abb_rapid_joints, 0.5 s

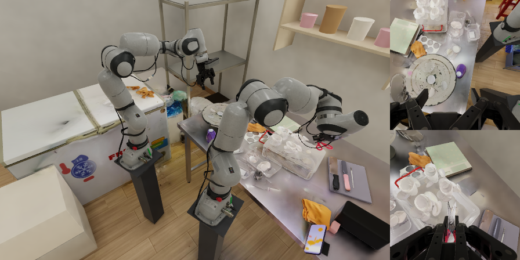R joints -43 6 0 -119 38 128 -107, 509 -644 247, 45 25 -86, 62 -77 11, 18. L joints -16 -16 -4 -120 -21 108 81, 435 53 395, -3 -35 -94, -100 9 0, 90. Camera -587 -560 1066, 62 43 -66, 58 -82 0
T_ROB_R: MoveAbsJ [-43.2,5.5,0.3,-119.0,37.9,128.4,-107.1], vmax, fine, tool0;
T_ROB_R: g_MoveTo 18.0;
T_ROB_L: MoveAbsJ [-16.5,-16.1,-3.6,-120.1,-21.1,108.3,80.7], vmax, fine, tool0;
T_ROB_L: g_MoveTo 89.5;

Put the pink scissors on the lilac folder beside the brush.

T_ROB_R: MoveAbsJ [-50.3,25.3,-3.7,-96.2,43.4,127.6,-105.4], vmax, fine, tool0;
T_ROB_R: g_MoveTo 0.2;
T_ROB_L: MoveAbsJ [-16.4,-16.5,-3.6,-120.5,-20.7,108.2,80.6], vmax, fine, tool0;
